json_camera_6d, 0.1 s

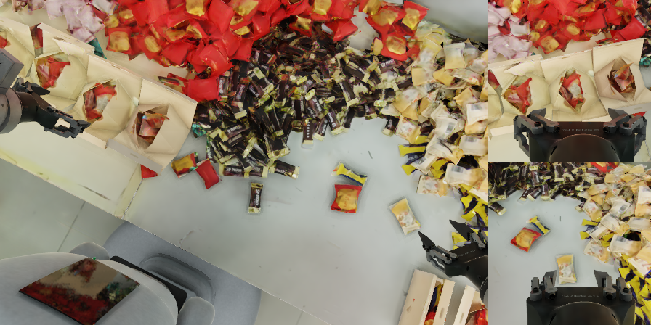R 370 127 854, -16 -39 91, 94 -33 3, 63. L -333 -105 851, 20 -11 97, 79 61 -9, 102. Camera 960, 0 -15 -99
{"right": {"position": [0.370, 0.127, 0.854], "rotation": [-0.289, -0.861, -0.419, 0.943, -0.331, 0.031], "gripper": 0.063}, "left": {"position": [-0.333, -0.105, 0.851], "rotation": [0.579, -0.788, -0.212, 0.790, 0.606, -0.093], "gripper": 0.102}}

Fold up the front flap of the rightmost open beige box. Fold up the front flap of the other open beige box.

{"right": {"position": [0.361, 0.133, 0.876], "rotation": [-0.360, -0.863, -0.354, 0.913, -0.404, 0.057], "gripper": 0.052}, "left": {"position": [-0.317, -0.083, 0.856], "rotation": [0.537, -0.834, -0.128, 0.831, 0.549, -0.090], "gripper": 0.102}}
